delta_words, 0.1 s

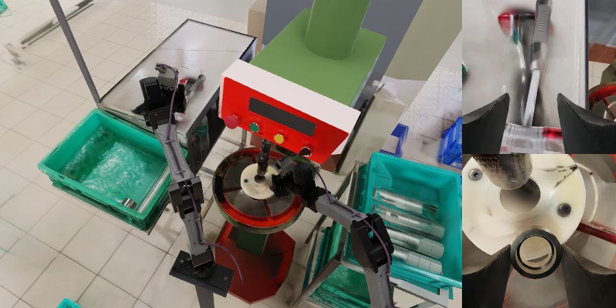R 214 1049 703, -51 51 69, 81 0 59, 52. L -184 726 864, 26 27 93, 96 -3 -26, 52. Camera 1129, 2 77 64, 100 -2 0

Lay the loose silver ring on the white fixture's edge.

R left 9 up 2 away 4 tipaway 1 tipleft 1 close 41 L close 1
